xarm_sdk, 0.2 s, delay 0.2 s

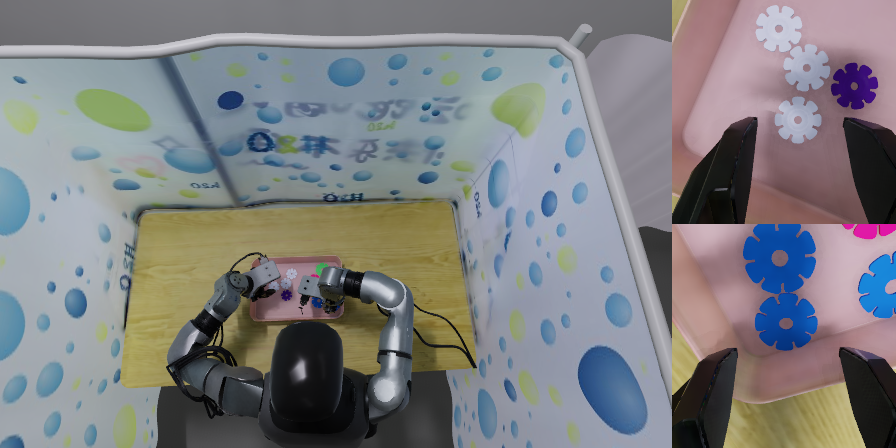R 230 -26 53, -1 0 -100, 95 -30 -1, 50. L 268 151 52, 23 -44 -87, -89 -46 0, 42. Camera 44 -23 1134, 36 0 -93, 4 -100 2
right.set_servo_cartesian([229.7, -25.5, 53.1, -179.4, 0.1, 72.7])
right.set_gripper_position(521)
left.set_servo_cartesian([268.2, 150.9, 52.3, 179.8, -29.9, -62.4])
left.set_gripper_position(440)

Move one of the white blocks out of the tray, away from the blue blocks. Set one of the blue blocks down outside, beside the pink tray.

right.set_servo_cartesian([230.4, -26.9, 23.5, -179.9, 0.5, 72.7])
right.set_gripper_position(517)
left.set_servo_cartesian([266.4, 150.7, 22.7, 179.8, -29.6, -62.7])
left.set_gripper_position(432)
